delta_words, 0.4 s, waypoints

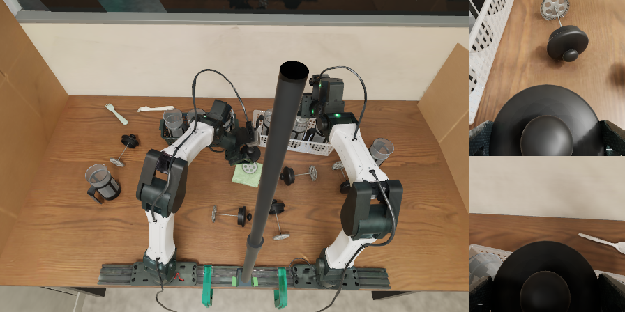R 261 709 659, -5 56 83, 100 -1 7, 72. L 64 830 530, 73 68 2, 0 4 -100, 71. Camera 979, 1 85 53, 100 -1 0

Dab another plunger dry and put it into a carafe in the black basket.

R left 1 down 31 away 7 tipnear 4 close 41 L left 1 up 3 tipaway 1 close 41
